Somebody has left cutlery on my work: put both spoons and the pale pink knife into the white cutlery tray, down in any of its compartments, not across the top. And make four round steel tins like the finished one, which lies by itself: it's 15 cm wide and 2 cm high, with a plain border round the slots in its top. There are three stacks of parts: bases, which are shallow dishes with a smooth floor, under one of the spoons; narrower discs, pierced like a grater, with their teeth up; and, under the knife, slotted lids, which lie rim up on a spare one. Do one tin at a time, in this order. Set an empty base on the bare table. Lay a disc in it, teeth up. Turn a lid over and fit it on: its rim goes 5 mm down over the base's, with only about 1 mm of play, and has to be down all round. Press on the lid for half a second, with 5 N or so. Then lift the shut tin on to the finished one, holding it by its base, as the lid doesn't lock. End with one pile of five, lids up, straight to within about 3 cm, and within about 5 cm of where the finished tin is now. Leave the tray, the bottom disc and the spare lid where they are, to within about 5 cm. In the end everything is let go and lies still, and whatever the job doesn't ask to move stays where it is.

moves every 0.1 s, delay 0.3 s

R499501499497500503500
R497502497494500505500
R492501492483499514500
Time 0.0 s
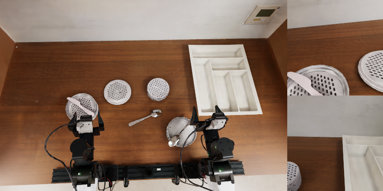C569 R570682307494507600600499506094 L443692302487520597599513511094

R487495488476498522500
R484488485469502528460
R480490483464506531460
R476492483461512529468
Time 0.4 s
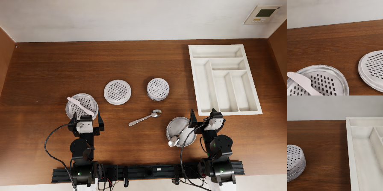C569 R568689304492530595599508506094 L443692302487520597599513511094

R477493484460518526485
R478495485459527518493
R479497485458533511500
R479498486462537501500
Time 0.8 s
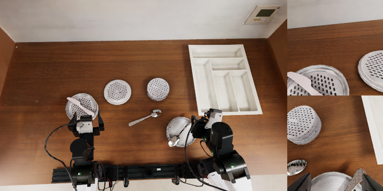C569 R560692294484571568595531489041 L443692302487520597599513511094

R479498488467540494500
R483496494479534492500
R486495500490528493500
R492493503499519497500
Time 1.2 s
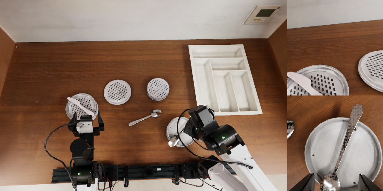C569 R554695284501598522587510451041 L443692302487520597599513511094

R495492506503512499500
R497493506504507500500
R497493506503504499500
R497494506503502499500
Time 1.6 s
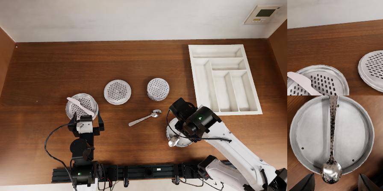C569 R551696283511599509574498433041 L443692302487520597599513511094

R498494506503501499500
R499495505
R499497504
R499499502
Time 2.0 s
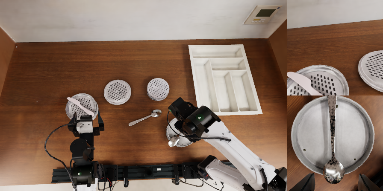C569 R550695284512599510572498431041 L443692302487520597599513511094

hold
hold
hold
hold
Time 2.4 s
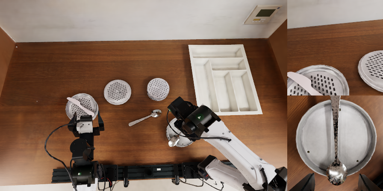C569 R550694285512599511572499430041 L443692302487520597599513511094

R501504501
R501510502
R504523502
R508536503
R511546498496499498500
R512545497496498497500
R510538494496498497500
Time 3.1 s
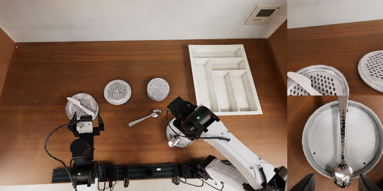C569 R549698287510599514572503430041 L443692302487520597599513511094

R509532493496498498500
R509528494496499498500
R509526494496499498500
R508523493496499498500
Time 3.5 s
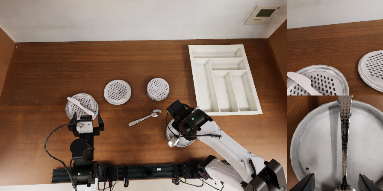C569 R550710288510599514572502431041 L443692302487520597599513511094

R508518493497499498500
R507516493497500499500
R507516493497500499500
R507517493497500498500
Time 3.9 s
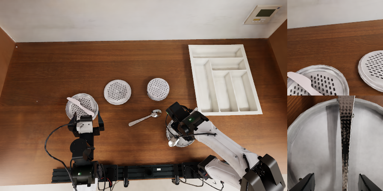C569 R550715288511599513573501431041 L443692302487520597599513511094

R508517493497500498500
R508515493497500499500
R508513493497500499500
R507511493497500499500
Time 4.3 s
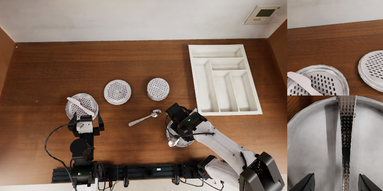C569 R550718288511599513573501431041 L443692302487520597599513511094

R507510493497500498500
R507509493497500498500
R507508493497500499500
R507508494497499499500
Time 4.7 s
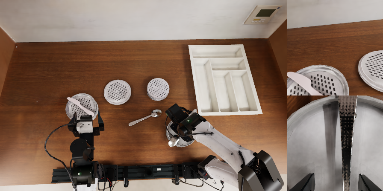C569 R550719288511599513572501431041 L443692302487520597599513511094

R507508494
R505506495
R503503497
R501502498
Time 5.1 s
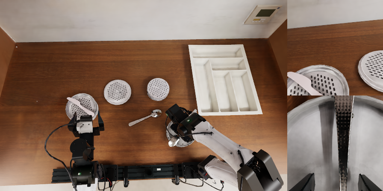C569 R551720287512599512572500431041 L443692302487520597599513511094

hold
hold
hold
hold
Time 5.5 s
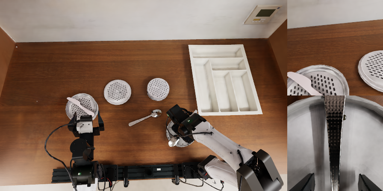C569 R552721286512599511573498432041 L443692302487520597599513511094

R500500500500501500460
R500499500500501500460
R500499500500501500486
R500499500500501500494
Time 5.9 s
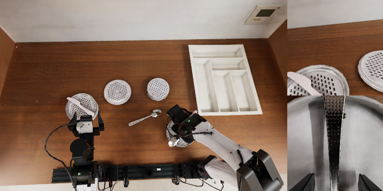C569 R552721286512599510573498432015 L443692302487520597599513511094

R500499500500500500494
R500499500500500500494
R500494501
R501489501
R506480507501498501494
R510471516502496502494
R523468530502491504494
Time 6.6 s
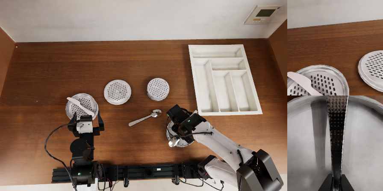C569 R553721285513599508573496432007 L443692302487520597599513511094

R536470538501485504494
R544475540500480503494
R545479539499475503494
R548484540498472503494
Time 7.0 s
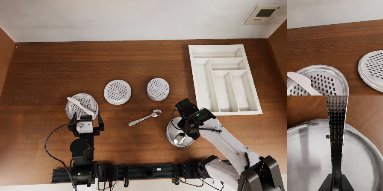C569 R562714291511599506571496430007 L443692302487520597599513511094

R551487541498471503494
R553488543500470503494
R554488544501470503494
R552489543502470503494
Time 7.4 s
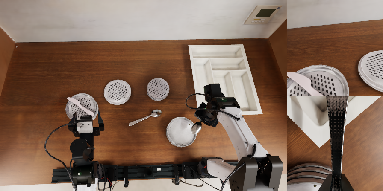C569 R581710303508600505580497441007 L443692302487520597599513511094

R550491542503472503494
R551493543504472503494
R553494544505473502494
R552496543506475501494
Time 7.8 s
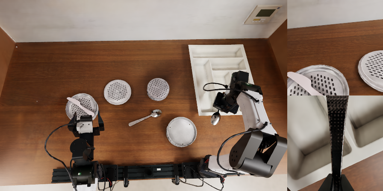C569 R601708315503600505591499459007 L443692302487520597599513511094

R549497541506476500494
R545499539506477500494
R544502538506479500494
R538509534506481499494
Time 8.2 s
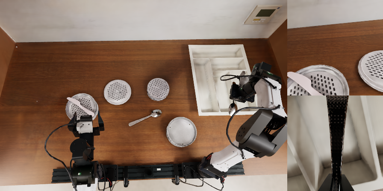C569 R620709328500600508597501478007 L443692302487520597599513511094

R533514530506483499494
R520522521504487500494
R513526517505490500494
R505531512504493500494
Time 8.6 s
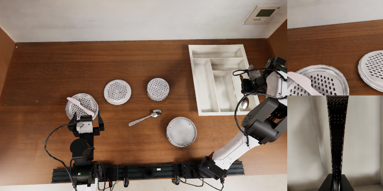C569 R634713336499599511600502494007 L443692302487520597599513511094

R500537507502496501494
R495539500499497503495
R493537498498498504494
R494525500499498503494
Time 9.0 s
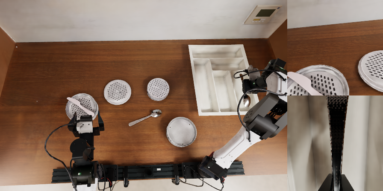C569 R639721341501599516600499500007 L443692302487520597599513511094

R495516501
R496510502
R496508502
R496507502
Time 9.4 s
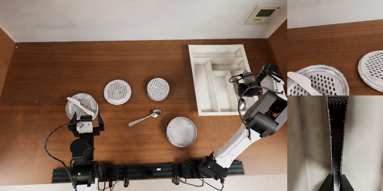C569 R638730340500599514600500501007 L443692302487520597599513511094

R496507502
R496506502
R496506502
R496505501
R497503501
